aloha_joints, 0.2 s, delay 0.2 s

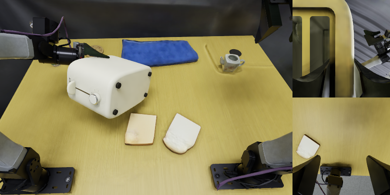R joints -10 86 110 -88 -6 -11, 275 -347 316, 44 3 -90, 4 -100 -2, 87. L joints -4 97 58 -13 66 -66, 328 121 188, 19 -93 -32, 49 -19 85, 36. Camera -81 -9 557, 58 -1 -82, -2 -100 0
[-0.063, 1.697, 1.008, -0.220, 1.153, -1.156, 0.41, -0.183, 1.508, 1.924, -1.539, -0.112, -0.187, 1.00]

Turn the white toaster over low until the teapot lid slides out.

[-0.052, 1.740, 0.992, -0.200, 1.391, -1.342, 0.00, -0.183, 1.508, 1.924, -1.539, -0.112, -0.187, 1.00]
